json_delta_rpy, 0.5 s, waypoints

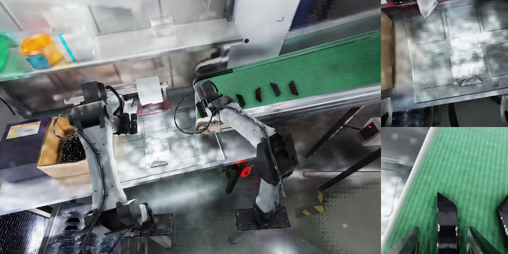R 448 -52 189, 69 -3 -72, 24 -93 27, 44. L 270 279 311, 46 2 -89, 3 -100 -1, 98. Camera -150 43 917, 55 -1 -83, -5 -100 -2

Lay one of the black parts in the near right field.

{"right": {"position": {"x": -1.7, "y": -9.2, "z": -29.4}, "rotation": {"roll": -0.3, "pitch": 1.8, "yaw": 0.8}, "grip": 0.44}}
